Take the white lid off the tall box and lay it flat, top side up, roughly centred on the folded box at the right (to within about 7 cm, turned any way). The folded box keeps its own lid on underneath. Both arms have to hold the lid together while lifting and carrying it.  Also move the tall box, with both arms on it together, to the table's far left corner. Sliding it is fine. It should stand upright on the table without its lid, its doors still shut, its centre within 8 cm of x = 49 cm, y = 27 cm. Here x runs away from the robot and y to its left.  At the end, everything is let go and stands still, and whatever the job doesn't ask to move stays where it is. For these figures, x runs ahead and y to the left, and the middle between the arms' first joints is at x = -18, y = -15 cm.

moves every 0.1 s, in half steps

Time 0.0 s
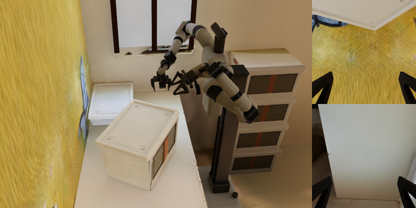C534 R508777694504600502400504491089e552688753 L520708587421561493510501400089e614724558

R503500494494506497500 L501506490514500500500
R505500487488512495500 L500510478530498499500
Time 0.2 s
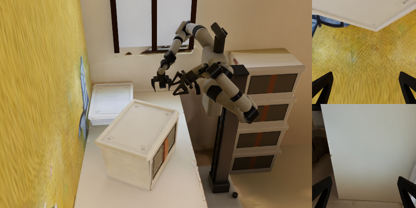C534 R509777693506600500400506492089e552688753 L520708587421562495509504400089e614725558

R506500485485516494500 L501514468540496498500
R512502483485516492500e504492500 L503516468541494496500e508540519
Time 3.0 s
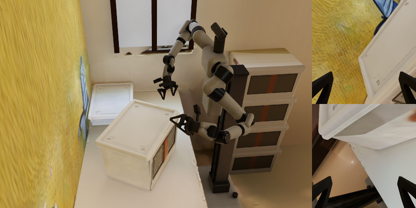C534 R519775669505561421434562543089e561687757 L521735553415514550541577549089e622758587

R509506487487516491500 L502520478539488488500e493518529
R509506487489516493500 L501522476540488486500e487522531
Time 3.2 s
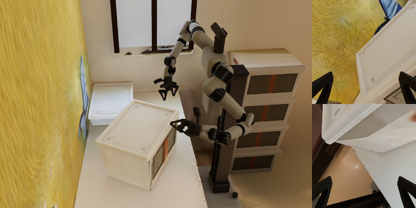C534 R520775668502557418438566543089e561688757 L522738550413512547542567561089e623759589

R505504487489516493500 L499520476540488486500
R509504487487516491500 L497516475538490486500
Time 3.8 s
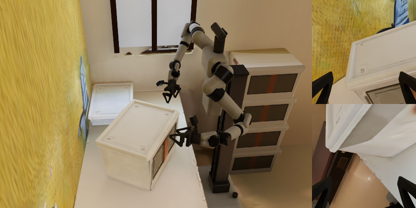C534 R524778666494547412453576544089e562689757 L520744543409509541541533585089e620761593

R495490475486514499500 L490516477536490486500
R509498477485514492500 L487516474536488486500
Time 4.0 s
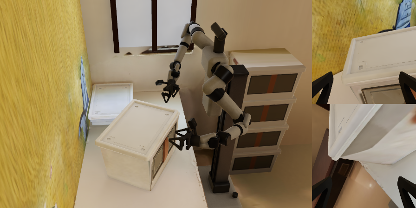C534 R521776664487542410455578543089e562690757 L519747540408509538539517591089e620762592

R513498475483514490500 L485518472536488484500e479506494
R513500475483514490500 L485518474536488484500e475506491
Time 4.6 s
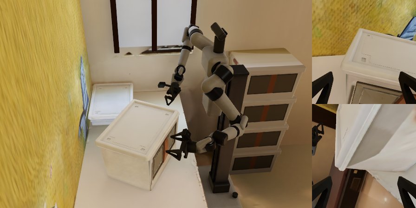C534 R522777660475531408468587538089e562696757 L514754532406513530527477593089e614762588

R511496473481514490500 L475518475536490484500
R513494471481512490500 L474520477538490484500
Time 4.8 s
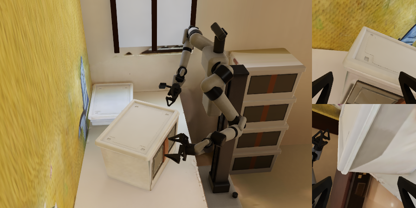C534 R523777659472528408471589536089e562697757 L512756530405515529522466591089e611761586

R511494473483514492500 L470520477536490484500
R511494473483514492500 L468520476536490484500
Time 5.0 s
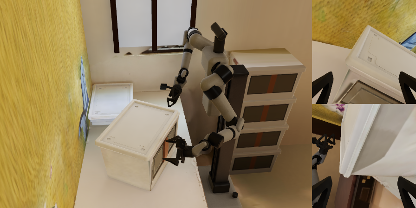C534 R523777657467523409476592532089e562700757 L509759527405518527515451586089e606761583

R511494471481514490500 L466518478536492484500
R511494471481514492500 L466518478538492486500
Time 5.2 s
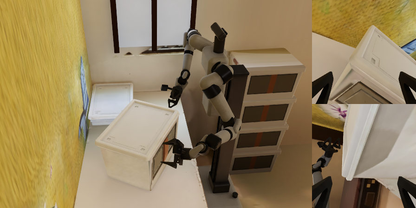C534 R523777656464521409480593529089e562703757 L507761526405519526510442581089e603760581

R511494471481514492500 L464518478538492486500
R511494471481514490500e491532491 L462520478538492484500
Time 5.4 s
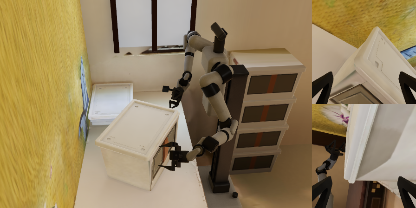C534 R525777653458516411485596524089e561707757 L503765523406522525502429571089e596759577

R511492473481514490500e491532489 L458518479536492486500
R507494473483514494500 L456516479536492486500
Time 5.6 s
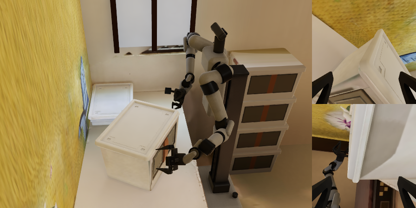C534 R526777651454512412490598519089e561710756 L499768520406524525496421561089e589757575

R499492476482516496500 L454516481538492486500
R511498473481514490500 L452518483538494486500
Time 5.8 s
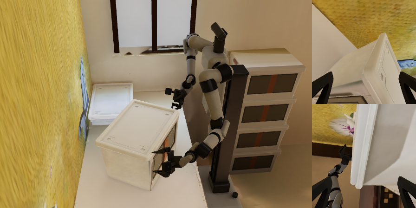C534 R525776650450509414491598516089e561712755 L496770519407526525491416553089e584755573

R509498477483514492500 L454514483536494488500
R506496481487512495500 L461514486529496489500
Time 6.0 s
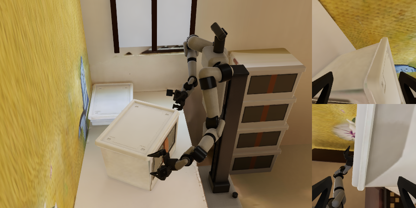C534 R526777648446506416494599511089e561716755 L491773517407527527486410541089e576751571

R506496483488510495500 L467506486523496492500e463458472
R503494486492506497500 L481500494513498495500
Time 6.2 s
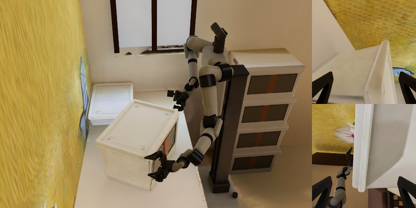C534 R526777647443505418497600508089e562719754 L487775516408528528482407532089e572746568

R503494486492504497500 L487500493510498497500
R501494488492504497500 L485506492510498497500
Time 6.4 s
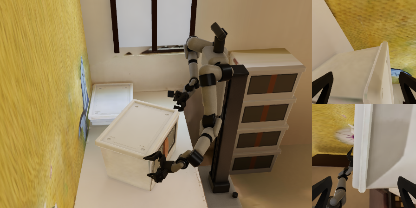C534 R527777647442505419497600507089e562720754 L487775516408528528481406530089e571745567

R503494488490504497500 L483504494510498497500
R501494488492504499500 L485498494508498499500
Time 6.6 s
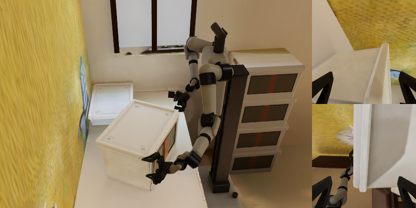C534 R527777646441503419499600505089e562721753 L485776515408528529479406525089e568742565

R501494490494504499500 L489498493508498499500
R499494490494504499500 L488500495506498499500
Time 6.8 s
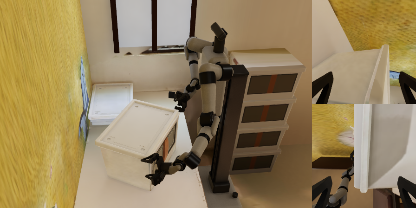C534 R527777645440503420499600504089e562722753 L484777515409529529477405523089e567740564

R499494492494504499500e493508493 L490498495506498499500
R499494490494504499500e491506493 L488498495506500499500e498474482
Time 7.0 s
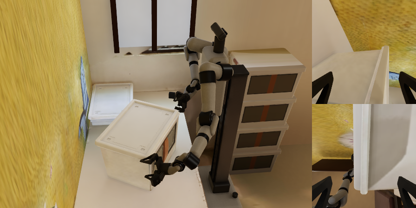C534 R527777645438502421501600502089e562723753 L483777515409529529477405521089e566738563

R501494490 L490498495506500499500e498472480
R497490492 L499494492
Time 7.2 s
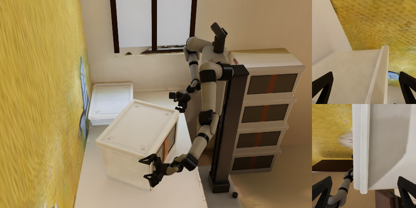C534 R527777645438502422501600502089e562723752 L482778515409529530476405519089e566735562

R501492494 L501492492
R501494494 L498494498
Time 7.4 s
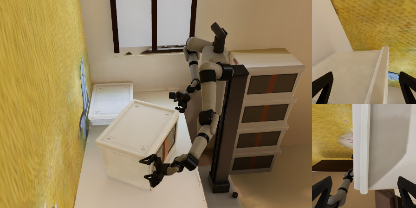C534 R527777645438502422501600502089e562723752 L482777514409529530476405519089e566735561

R501494494 L498496498
R499492494
R499494494 L500494498
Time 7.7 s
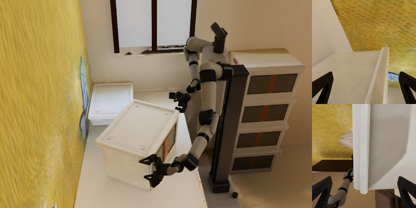C534 R527777645438502422501600502089e561723752 L482777514409529529476405519089e566735561

R499494494 L498496500
R499494494
R498494496
R498494496 L498494500
R500494496 L498494500
R500494496
R500496496
R500496496
R500494496
R500496496
R500496496
R500496496
R500496496
R500496496
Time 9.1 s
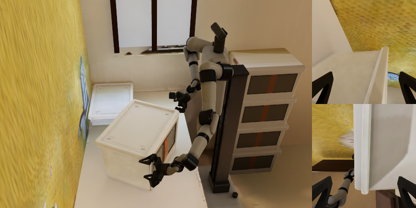C534 R527777644438501422500600501089e561724752 L482777514409529529476405519089e566734561

R500496498
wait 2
R498496496 L487498511505500507500
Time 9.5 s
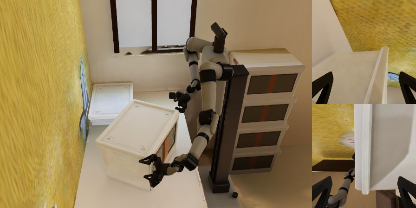C534 R527776644438501422500600501089e561724752 L482777514409529529476405519089e566734561

R499494492 L473494523511500513500
R494492481500502500489 L468492539516500520490
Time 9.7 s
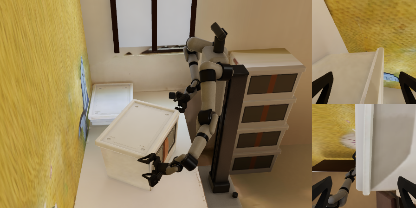C534 R527776643437500422500600501087e561724752 L479775516407523530481403515087e565735562

R493494473500502498489 L466498553518502524490
R490496467500500498480 L478500554518500522480
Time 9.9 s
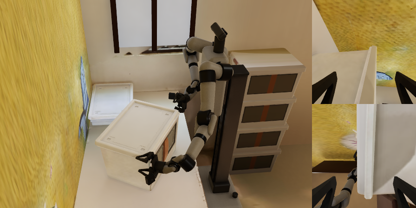C534 R526775641437500422500600500074e560727750 L476774521406513531490401509075e564738565

R488498464500500500487 L489502549516500518486
R489498469500500500473 L497508542513502513473
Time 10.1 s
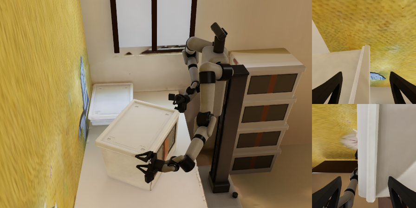C534 R525774637437500422500600499059e559729748 L474774525405506531496400505059e564742568

R489500475502500500481 L500512536511502509481
R493502487502500500460 L504506521508500505460
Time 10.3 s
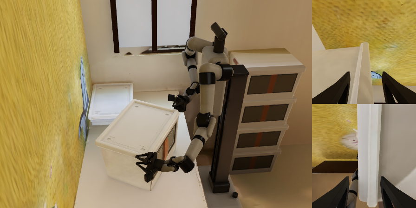C534 R525774635437500422501600499036e559731747 L474774527405502532499400501037e564745570

R494502497502500500460 L503502508504500502460e512510503
R496504502502500500469 L502504504500502500469e511504495
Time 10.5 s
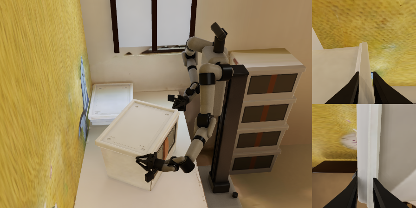C534 R525775635437500422500600499020e559731747 L474775528405501531499400500019e565746570

R498502500502500500481 L501504506500502500482
R498502502502500500481 L502504504500502500482
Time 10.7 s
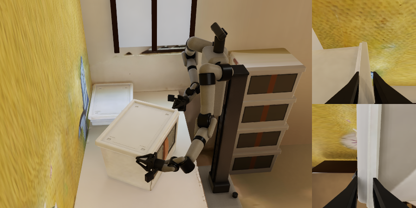C534 R525775635437500422500600500020e559731747 L475775528405501531500400500019e565746570

R498502502502500500481 L502504504500502498482
R493502505502498500490 L508502505500498500490
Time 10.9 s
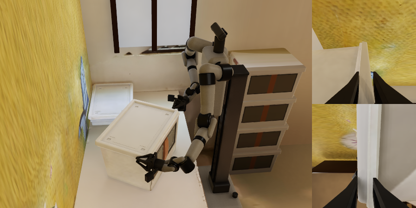C534 R525775635437500422500600500020e558731747 L475774528405501531499400501019e565746571

R489502511502494500490 L515504506500496500490
R478500520502490500490 L525502507500492500490
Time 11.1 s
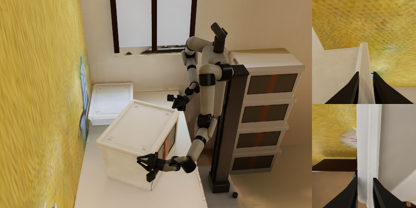C534 R524775635440500420500600500020e558729748 L476775527404501528499400502019e566749573

R471502527502486500490 L531502511502488500490
R464504534502484500490 L537502514502486500490
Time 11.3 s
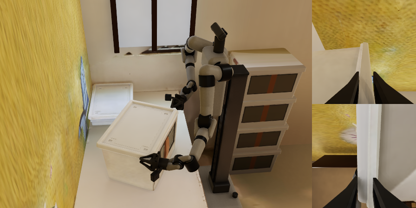C534 R522775637443500418501600500020e557726749 L479775527403502524498400502019e566752577

R460502536502484500490 L538504516504484500490e511546564
R458502538502484500490 L540502518504484502490e513542566
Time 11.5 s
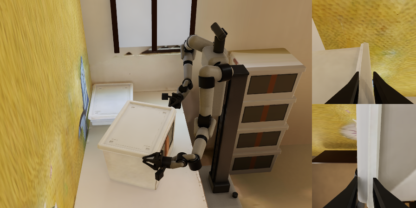C534 R518775641450500413501600499020e556720751 L484775528401503517498400501019e567757585

R456502535502482500490 L542502519502482502490
R454502535504482500490 L544504519502482502490
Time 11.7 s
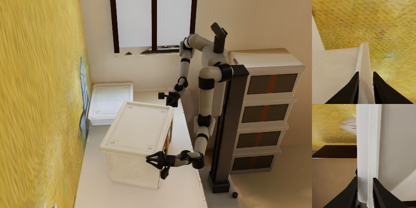C534 R515775643456500410501600499020e555716752 L488775528400502509498400501019e567760591

R454502533504484500490 L540500522502484502490
R454502531502484500490 L540500524502484502490
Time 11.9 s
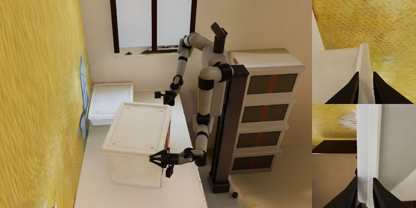C534 R512775646461500408501600500020e554713753 L491775529400502504498400501019e566762596

R453502529502482500490 L539500526502484502490e515524566
R451502529502482500490 L537500528502484502490e521524565
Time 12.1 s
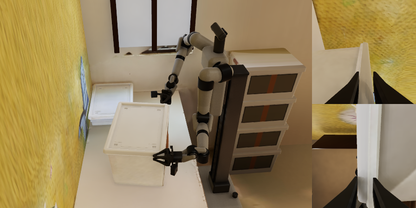C534 R507775649469500405501600500020e552711752 L497775532400502496498400500019e567764604

R449500525502484500490 L539502526500482502490
R451500521502484500490 L540502524500482502490
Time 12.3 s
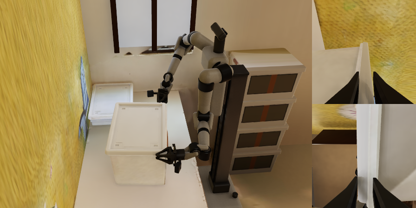C534 R503775652475500403501600500020e550711751 L500775534401502490498400501019e568766611

R454500517500484500490 L538500524502482502490
R467500509500490500490e489516493 L524502517502488502490
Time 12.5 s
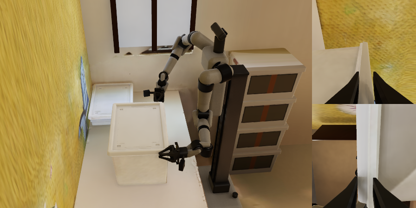C534 R500775653480500402501600500020e548711750 L503775535401501485499400500019e568766615

R473502505502490500490e491518493 L521500514500490502490e514506536
R475498503500490500490 L521502514500490500490e518508536
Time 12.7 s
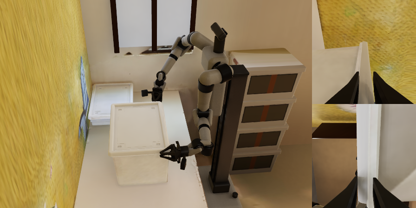C534 R497775654482500402501600500020e548713750 L504775536402501482499400500019e568766618

R477500504500490500490 L525502515500490500490
R488502503e491506493 L511500511e498498520
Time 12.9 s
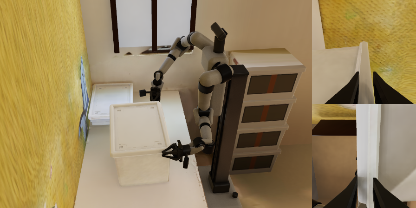C534 R494775655486501401501600500020e546714749 L507775537403501478499400500019e570767622

R490502501500496500490 L507500509500496500490
R494502499e494504495 L505500507e491496511
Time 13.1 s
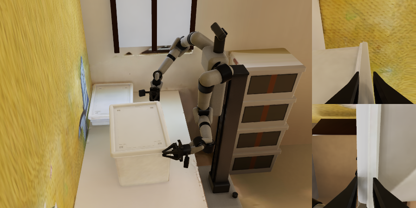C534 R494775655487500401501600500020e545714749 L508775538403501477499400500019e569766623

R490502501502496500490 L507500509
R490502499 L509502509500498500490
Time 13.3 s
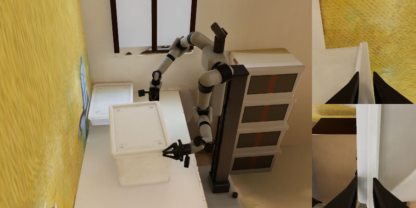C534 R493775655488500401501600500020e545714748 L508775538403501476499400500019e569766624

R488500501500494500490 L509500511500496502490
R492500499e494506495 L505498509e497496514
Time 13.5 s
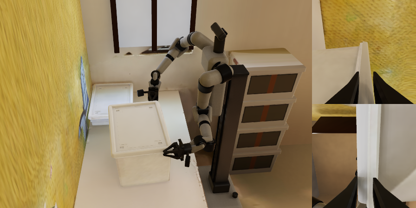C534 R492775656490500400501600500020e544714747 L509775539403501474499400500019e568766626

R492500499 L505498507
R492500499502496500490 L507500507500498500490
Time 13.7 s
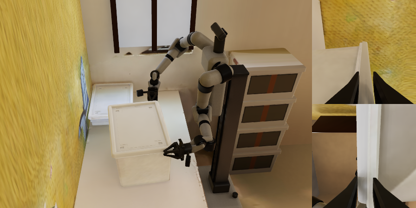C534 R491775656491500400501600500020e543715747 L509775539404501473499400500019e568765627

R494500499e494504495 L507500507e499498512
R494502499 L507500507500498500490
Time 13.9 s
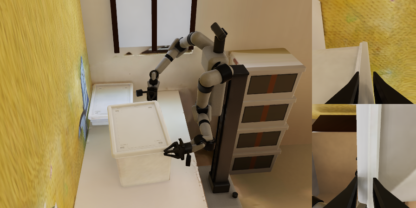C534 R491775656492500400501600500020e543715747 L510774540404501472499400500019e568765628

R496500498 L505500507
R496500498500506500540 L504500504500498500540
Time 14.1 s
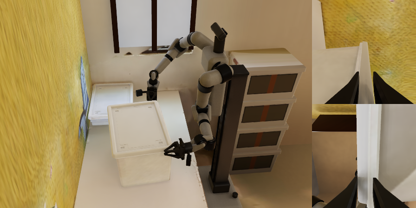C534 R490775656491500400500600500022e543715747 L510774540404501472499400499021e567765628

R498500498500514500540 L502500504500500502540e510504505
R498498498500512500538 L502500502498500502539e512504503
